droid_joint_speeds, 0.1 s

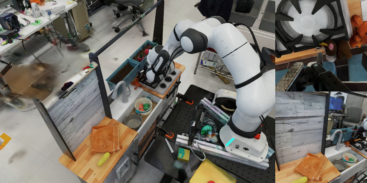R joints -15 59 -3 -102 -1 187 2, 677 -218 211, 41 -15 -90, 30 95 -3, 64. Camera 88 700 1267, 38 -54 -75, -82 -57 0

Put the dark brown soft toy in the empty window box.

[-0.03, 0.27, 0.01, 0.35, -0.02, -0.08, -0.01, 0.29]
